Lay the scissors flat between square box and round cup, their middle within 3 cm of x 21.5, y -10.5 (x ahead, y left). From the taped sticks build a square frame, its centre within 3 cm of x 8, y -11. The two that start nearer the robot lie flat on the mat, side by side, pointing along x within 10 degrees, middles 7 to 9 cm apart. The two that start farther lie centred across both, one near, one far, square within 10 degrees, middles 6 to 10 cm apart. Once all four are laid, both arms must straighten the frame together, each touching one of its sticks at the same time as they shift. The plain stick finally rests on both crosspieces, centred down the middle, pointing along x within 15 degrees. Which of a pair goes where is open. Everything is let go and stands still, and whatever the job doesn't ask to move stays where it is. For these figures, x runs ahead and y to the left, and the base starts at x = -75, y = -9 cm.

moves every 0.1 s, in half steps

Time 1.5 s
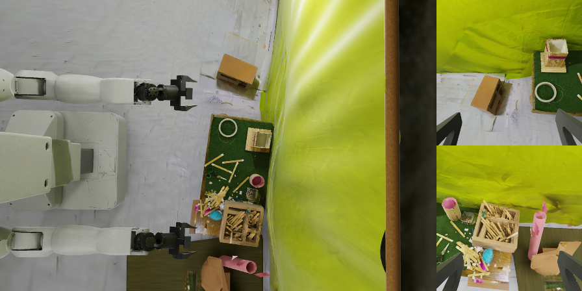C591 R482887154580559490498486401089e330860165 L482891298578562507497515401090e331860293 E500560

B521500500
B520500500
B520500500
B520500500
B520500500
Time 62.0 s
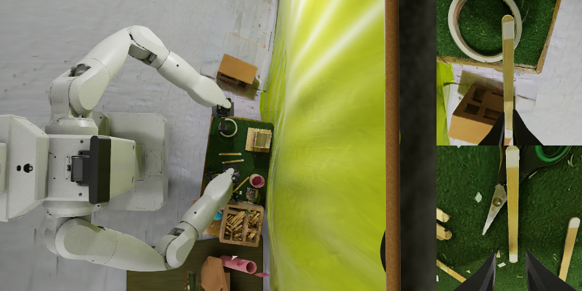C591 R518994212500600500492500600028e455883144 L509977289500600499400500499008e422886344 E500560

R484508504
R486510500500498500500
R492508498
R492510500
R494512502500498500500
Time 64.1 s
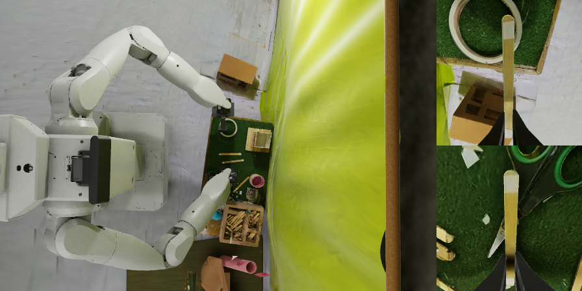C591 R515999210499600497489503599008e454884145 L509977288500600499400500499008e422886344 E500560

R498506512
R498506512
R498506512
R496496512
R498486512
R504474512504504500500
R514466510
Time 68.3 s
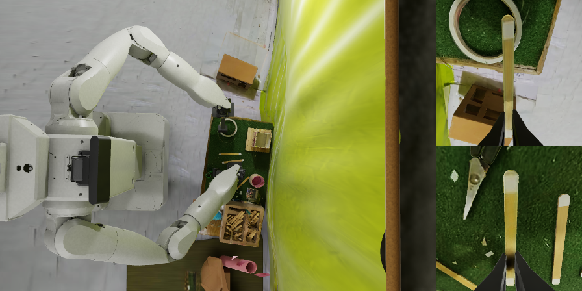C591 R524995215499600499498500600008e457883153 L509977288500600499400500499008e422886344 E500560

R508510508
R508512516500502498500
R508514514
R504518512
R502518504
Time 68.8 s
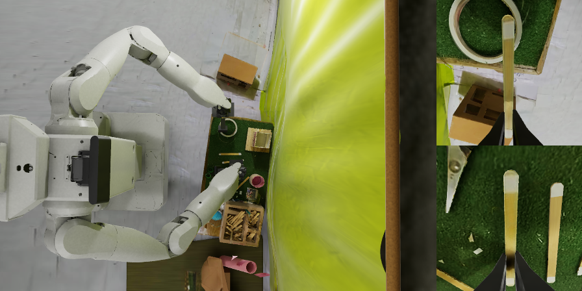C591 R526997218500600500499500600008e458884156 L509977288500600499400500499008e422886343 E500560

R498516500
R496512500500502500516
R496508500500502500516
R498506502500500500510
R498506502
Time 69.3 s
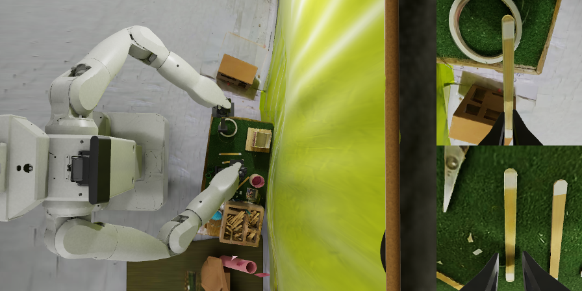C591 R527998218500600500500500600022e458884157 L509977288500600499400500499008e422886343 E500560

R498506502
R496506502
R496496500
R496486500
R496474510500498500500
R496468512500496502500
R497474532500492500500
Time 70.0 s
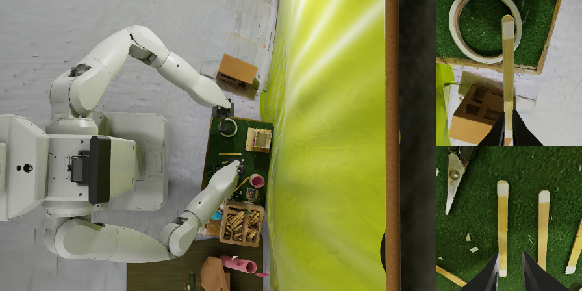C591 R524993220500600499497501600022e458883156 L509977288500600499400500499008e422886343 E500560

R495484550500488500500
R491504548500488500505
R487514550502488500505
R491518530502492500500
R496518506
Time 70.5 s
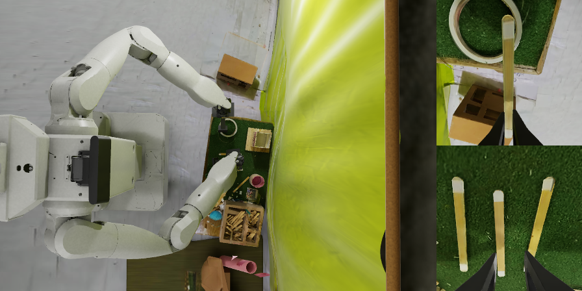C591 R523993231500600501488499599026e459883161 L509977288500600499400500499008e422886344 E500560

R500512494
R500508492
R498506498
R498506498
R498506498
R498506496
R498504496
R498504498
R496506498
R498506498
R498506498
R498504500
R496506498
R498506498
R498504498
R498504498
R498506498
R496506498
R496506498
R498504498
R498504498
R498504498
R498506498
R498506498
R496504498
R494508494
R492514492
R492516488
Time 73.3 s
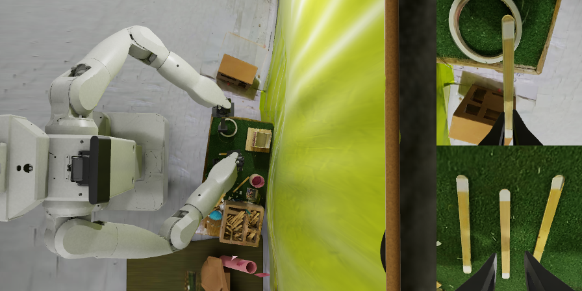C591 R524994229501600500488500599026e459883162 L509977288500600499400500499008e422886344 E500560

R492518488
R490522490
R492518492
R494516494
R496514498
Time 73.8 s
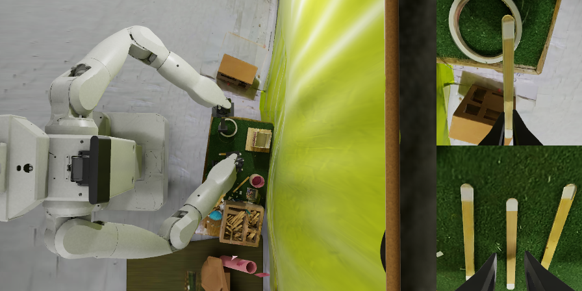C591 R523997227500600500488500599026e458884161 L509977288500600499400500499008e422886344 E500560

R498516496
R496518500
R494518504
R494518504
R494518502
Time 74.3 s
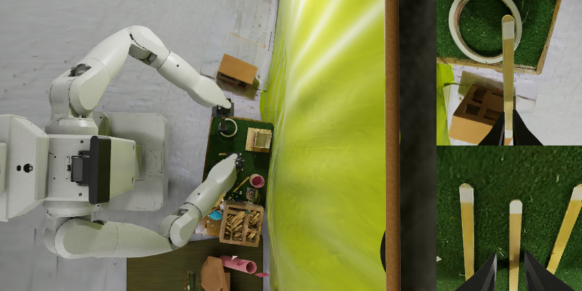C591 R523999227500600500488500599026e458884163 L509977288500600499400500499008e422886344 E500560

R500500500
hold
hold
R498504498
R500508498
R498510498
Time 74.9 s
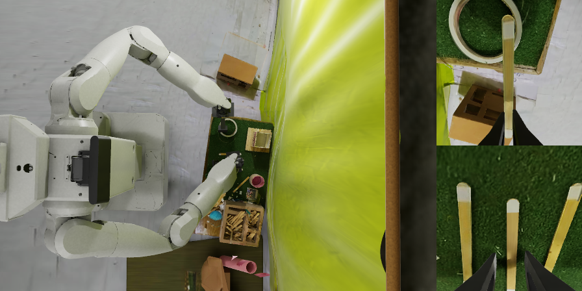C591 R523998227500600500488500599027e458884163 L509977288500600499400500499008e422886344 E500560

R498508500500500500481
R498508498498500500481
R498506498498500502490
R496506502
R498506500
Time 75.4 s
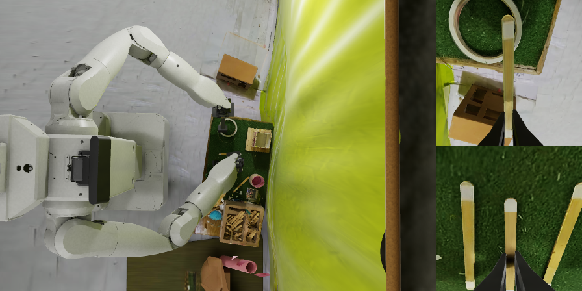C591 R524999227500600499488501599008e458884164 L509977288500600499400500499008e422886344 E500560

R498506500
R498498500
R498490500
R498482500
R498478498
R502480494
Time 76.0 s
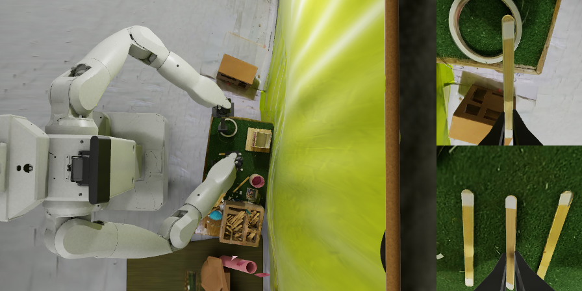C591 R522996228499600499487501599007e458884162 L509977288500600499400500499008e422886344 E500560

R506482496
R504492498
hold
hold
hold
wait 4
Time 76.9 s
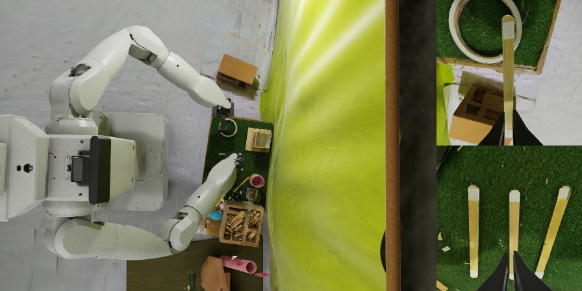C591 R522994227499600499488501599005e459883160 L509977288500600499400500499008e422886344 E500560

R498508502502500498522
R496512504502500498522
R492514502502498500514
R494516502
R494520502
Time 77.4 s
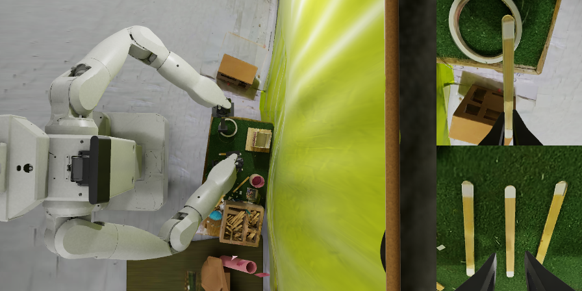C591 R523994228500600501488499599026e459883160 L509977288500600499400500499008e422886344 E500560

R492522500
R490520504
R490518508
R494516506
R496518502
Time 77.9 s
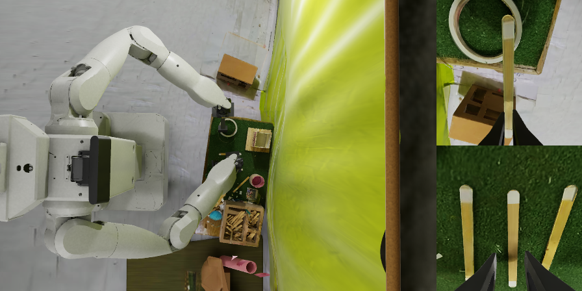C591 R523997228500600501488499599027e458884161 L509977288500600499400500499008e422886344 E500560

R494518502
R494518502
R492518504
R494518504
R500500500
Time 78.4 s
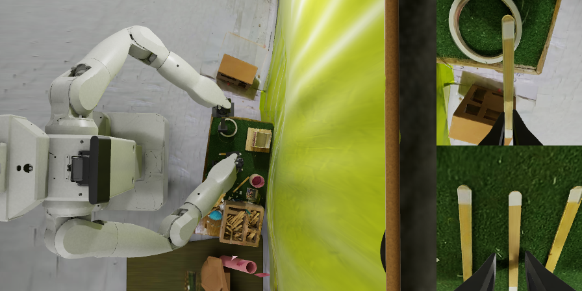C591 R523999228500600500488500599027e458884163 L509977288500600499400500499008e422886344 E500560

hold
hold
R498506498
R498508500
R498510500
R498510502500500500480
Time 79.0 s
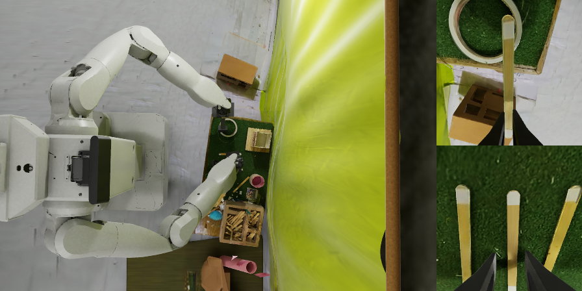C591 R523999227500600500488500599022e458884163 L509977288500600499400500499008e422886344 E500560

R498508500498500500480
R498506506500500500490
R496508510
R496508510
R496506510
R496506512
R496508510
R496506510
R496508510
R496508510
R496506510
R496506510
R496508510
R496506510
R496508512
R496508510
R496506510
R496506510
R496508510
R496508510
R496506510
R496506510
R496508510
R496508510
R496506512
R496506512
R496506512
R496506510
R496508510
R496508510
R496496510
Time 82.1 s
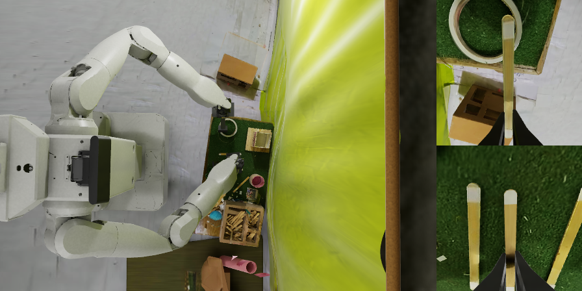C591 R523999226500600499488501599008e458884163 L509977288500600499400500499008e422886343 E500560

R496486510
R498476508502510500500
R502472500502520500500
R508478496502532500500
R504488496500540500500
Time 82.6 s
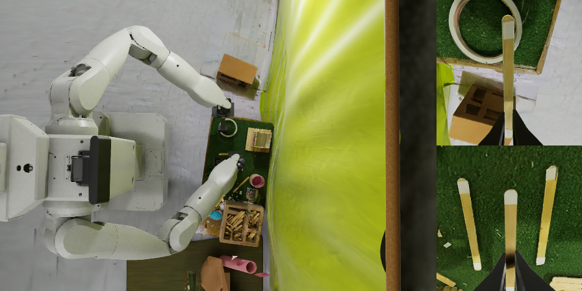C591 R525991227501600500505500600008e458884160 L509977288500600499400500499008e422886343 E500560

R498500500500546500500
R494504504502552502500
R498504504502554502500
R502504504500554500500
R502506506500556500500
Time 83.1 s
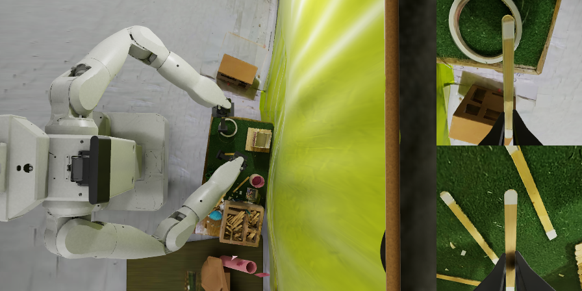C591 R527990226502600500551499586008e454888161 L509977288500600499400500499008e422886343 E500560

R500508510502556502500
R498510510502554502500
R500510506502554502500
R500512506500556502500
R500512506500556502500
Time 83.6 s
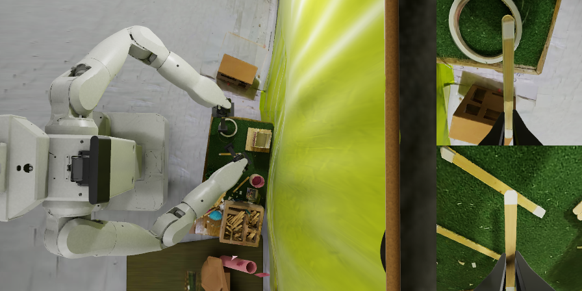C591 R529990226502600500587499550008e451891166 L509977288500600499400500499008e422886343 E500560

R500512508502554500500
R500510510502550500500
R498514508500544502500
R498514508500540502500
R498514510502532500500
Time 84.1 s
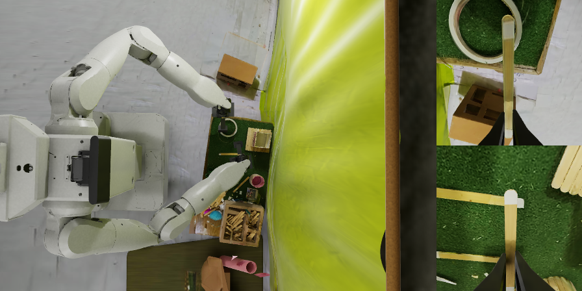C591 R531991226502600499599498511008e448893171 L509977288500600499400500499008e422886343 E500560

R498516510502526500500
R494520506500514502500
R492520506500506502500
R494512508
R496508506
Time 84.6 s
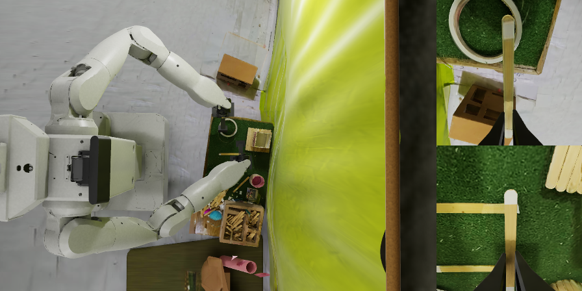C591 R531993227501600500600499501008e447894174 L509977288500600499400500499008e422886343 E500560

R496506504
R498506504
R498506504
R498506504
R498504504
R498504506
R498504504
R498504504
R498504504
R498504504
R498504504
R498504504
R498504500
R500504500
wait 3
R496506500
R490510502
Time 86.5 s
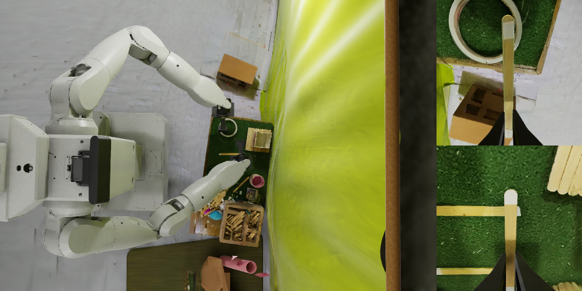C591 R530994227501600500600499501008e447894175 L509977288500600499400500499008e422886343 E500560

R488516502500500502500
R488522502
R494520502
R498516504
R498510502500500502515
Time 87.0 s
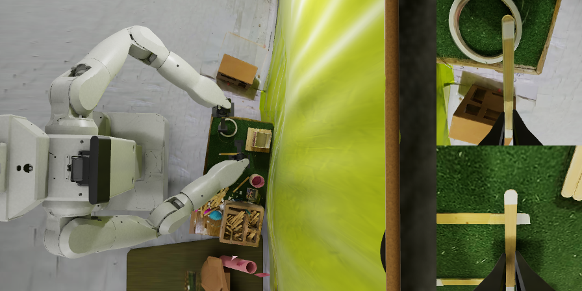C591 R529997228500600499600500501010e447894177 L509977288500600499400500499008e422886343 E500560

R498506502500500502515
R502502500500500500510
hold
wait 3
R500490500
R500480498
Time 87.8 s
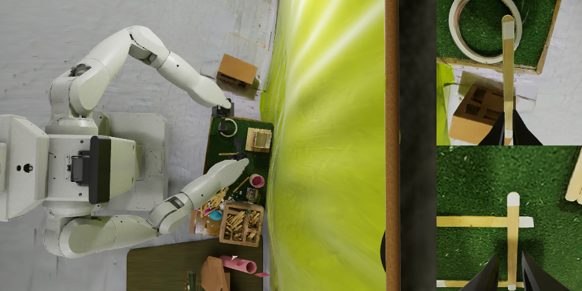C591 R528996229500600500600500501022e446895175 L509977288500600499400500499008e422886343 E500560

R494470488504506492500
R487468468508512486500
R467478439512520478496 L502506490
R451492419516526474500 L502508478
R436496407526532472493e344556391 L501510458
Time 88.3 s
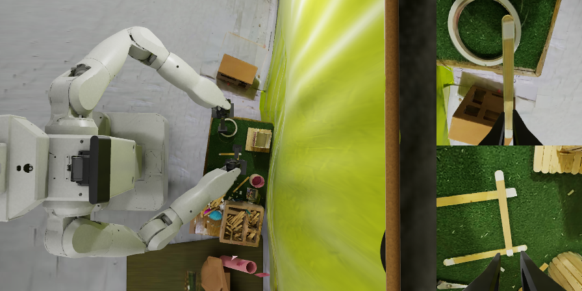C591 R527987222517598509598484487018e433900159 L508977287500600499400500499008e423887342 E500560

R427492405536536469495e317552405 L499514444
R424484399548540471493e299544411 L503516428
R418474391560544471495e283536415 L505518418
R416472381568546475495e281524419 L505520406
R424476389558540479500e313516431 L503512434
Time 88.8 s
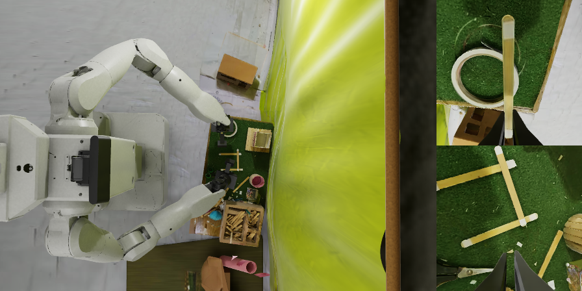C591 R518984212532590528591479465006e409906148 L508981269500600499400500500008e426892332 E500560

R422474375562540483500e313506435 L505514432e507530444
R434478395552532485500e347502448 L503510462e499524460
R436478399554530489500e361496456 L505518444
R435478407556528493500e375494462 L493526410500498502500
R441486419548522497500e400492472 L496532394
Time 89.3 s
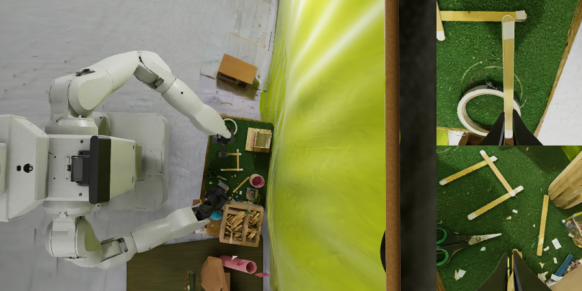C591 R510978196546573551581490442005e387907140 L508985256499600501400499498008e428897320 E500560

R447494437540514501500e426492479 L500528384
R459504465522506504494 L509524404
R476506490512502502494 L513526424e507522420
R494498502508500500500 L507530446e497520432
L501534462
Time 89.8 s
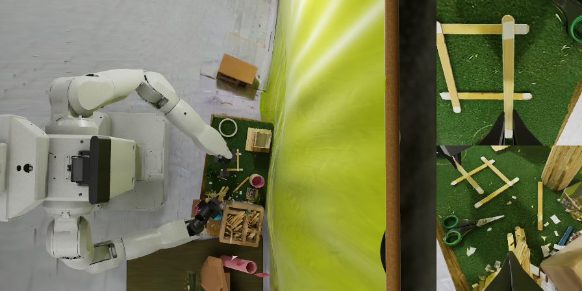C591 R503978187548565559577501437000e377905137 L511990235501600500400501499008e431902302 E500560

L490534476
L494528494
L498514500
L500506502
hold
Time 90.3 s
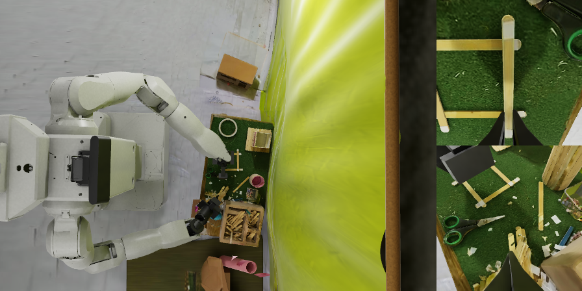C591 R503978188548565559578501437000e377905137 L510994233500600500400500499008e431903298 E500560

L502504502
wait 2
L502506502498496500500
L502510506498492500500
L500516508500492500500
L496522506500494500500
L494520500
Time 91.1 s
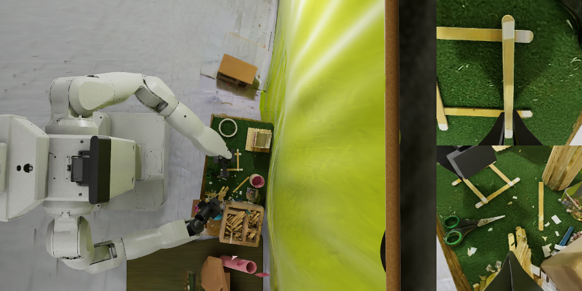C591 R503978188548565559578501437000e377905137 L511996235501600500400501494008e430903298 E500560

L496516496e488512480
L498510498500500502517e490510482
L494508496500500502517
L490508494500500502510
L496506496
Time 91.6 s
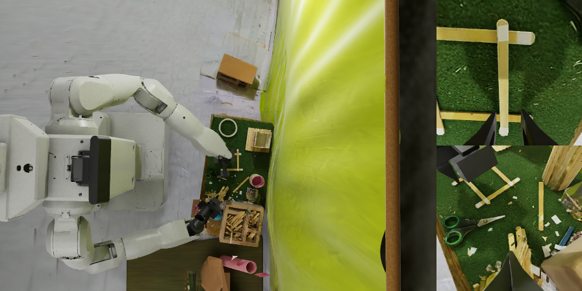C591 R503978188548565559578501437000e377905137 L511997235501600499400501493023e428904295 E500560

L498504498
L498504498
L498494498
L500484498
L510474496
L524470498500502500500
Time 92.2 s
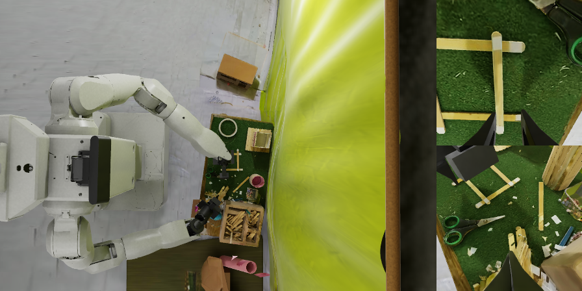C591 R503978188548565559578501437000e377905137 L510994233499600498400499494023e429904295 E500560

L546478493502504498500
L570482489e543490461
L574494485500504498506e547488445
L563500471498506500506
L546510473500504502505
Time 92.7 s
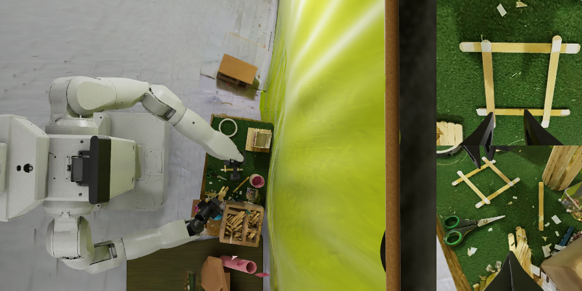C591 R503978188548565559578501437000e377905137 L525992232500600500400500497029e438900288 E500560

L540514481500502500500
L522514490
L508512494
L500510498
L498508502
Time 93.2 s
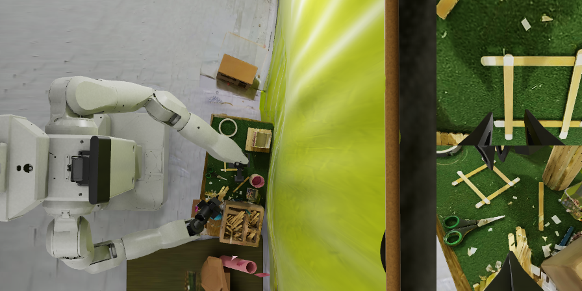C591 R503978188548565559578501437000e377905137 L529994230501600500400501498030e442898282 E500560

L500504500
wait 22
L500510500
L500516500
L498520500
L498520496
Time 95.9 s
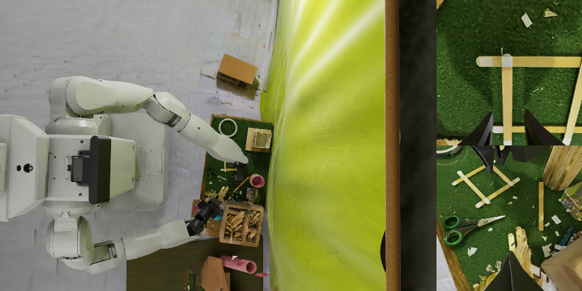C591 R503978188548565559578501437000e377905137 L528997231501600500400501498030e442898281 E500560

L498518496
L498514496
L500508498
L502504498
L502502498500500500478
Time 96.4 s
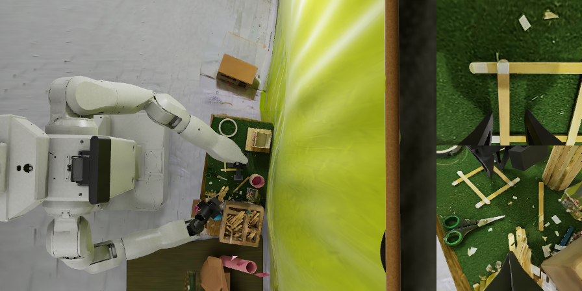C591 R503978188548565559578501437000e377905137 L528999230500600500400500498025e442898279 E500560

L502502498502500500478
L500504500502500500489
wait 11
L500500498
L500496498
L502496494
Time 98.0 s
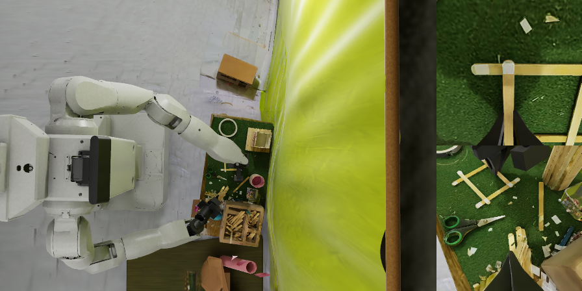C591 R503978188548565559578501437000e377905137 L528998230500600500400500498008e443898278 E500560

L504498490498498500500
L504502490498494500500
L504502486
L504504490
L504504494
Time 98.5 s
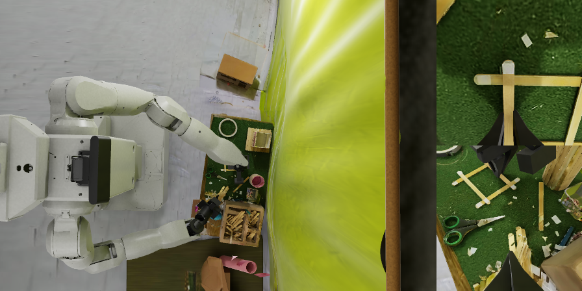C591 R503978188548565559578501437000e377905137 L528999227500600500400500496008e443898276 E500560

L504504500500498500514
L504502502500498500514
L504502500500498500510
L504502502
L504502500
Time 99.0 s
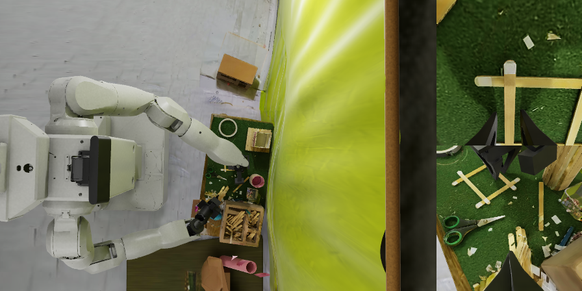C591 R503978188548565559578501437000e377905137 L528999227499600500400499495022e443897276 E500560

hold
L504494502
L502490502
L502480502
L502476504
L500474512494492488500
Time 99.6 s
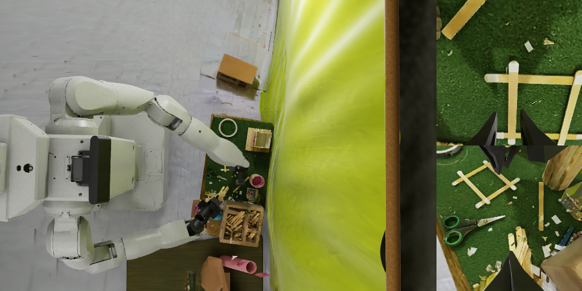C591 R503978188548565559578501437000e377905137 L530993225501600498400501494022e441898278 E500560

L496478516490486478500
L480494522483480472495
L471510529481476470495
R504506510 L462514525471470471493
R510508518 L460512521461468469500e360546515
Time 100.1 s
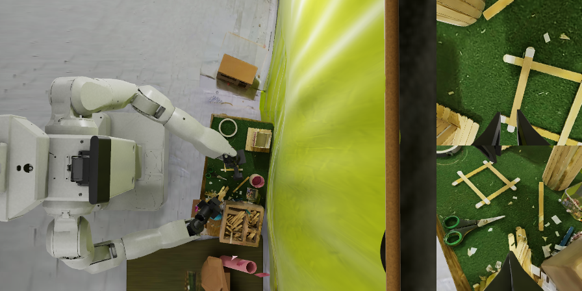C591 R503978188548565560577501437000e378906138 L529990230527595486406523473014e423906288 E500560

R519510530 L462508523449466473494e360540505
R525512544 L462506523442466477500e364534499
R533516555 L460508525434466483500e378526496
R537518561 L458508523430468489500e394518492
R543522571 L460514523438474495500e422512491
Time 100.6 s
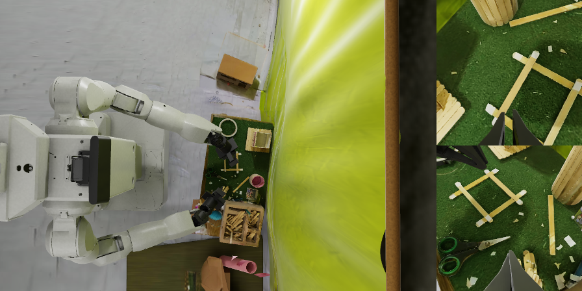C591 R509982199548565560578501437000e384908145 L524989235547576454420514442008e401911288 E500560

R547524579 L464520519452482499500
R550528581 L476524502468492501493
R547530581502502498500 L492520498476494500493
R541532565 L500516500488498498500
R535536555 L502514502
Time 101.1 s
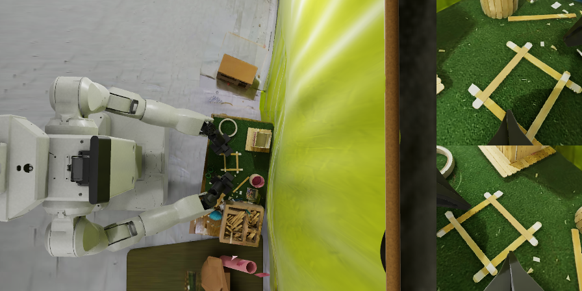C591 R519989217548564560577501436000e396911158 L519995237550564442424500435000e395912286 E500560

R523534536 L504506502
R516530518 L506500502
R506522508 L506498500
R502518500 L504498500
R502510500
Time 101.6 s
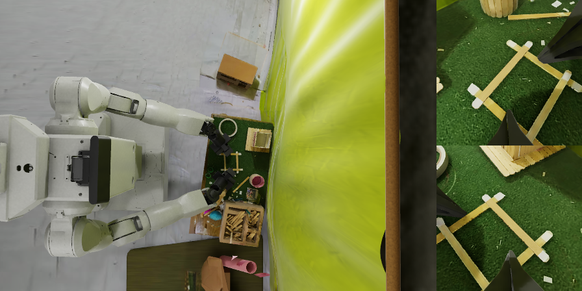C591 R521995220548564560577502436000e401911163 L519995237550564442424500435000e395912286 E500560

R502506500
R504502500
R504502502
hold
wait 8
R500506496 L502506502
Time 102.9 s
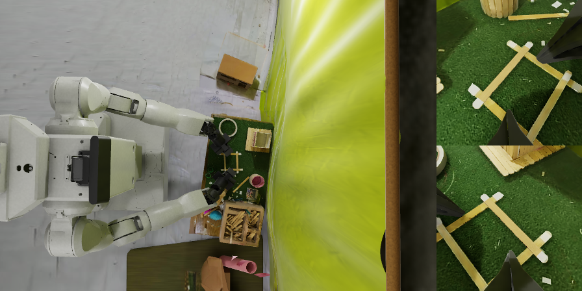C591 R521995220549564559577501436000e401911163 L519995237550564441424500435000e395912286 E500560

R500508490 L502510502
R500510488 L504510502
R500510486 L502512502
R500508490 L502508500
R500504494 L500506500
